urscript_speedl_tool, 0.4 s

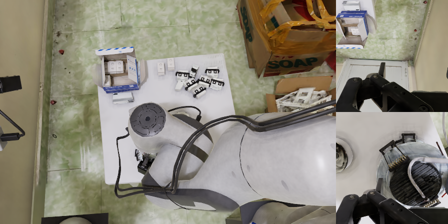R -38 882 162, 0 100 0, -43 0 -90, 88. L -357 569 247, -3 88 48, -100 1 -9, 88. Camera 952, 0 95 31, 100 0 0

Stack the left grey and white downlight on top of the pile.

speedl(in_tool([0.001, 0.001, -0.108, 0.00, -0.01, 0.00]), a=5) # right
rq_move(0) # right
speedl(in_tool([0.000, 0.000, 0.000, 0.00, 0.00, 0.00]), a=5) # left
rq_move(0) # left
